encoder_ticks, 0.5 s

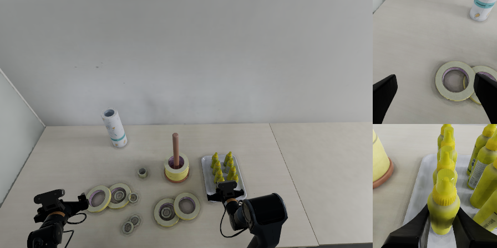R joints 11 98 -7 1 -56 3, 307 -250 65, 87 11 -49, 12 -99 -1, 27. L joints 17 37 -27 2 37 -1, 204 365 198, 71 26 -66, 31 -95 -4, 99. Camera -92 -54 963, 66 -4 -75, -4 -100 2
2176,3168,1965,2058,1409,2080,27,2243,2472,1739,2067,2465,2032,99

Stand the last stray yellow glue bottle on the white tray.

2178,3208,1966,2057,1366,2077,0,2243,2472,1739,2067,2465,2032,99
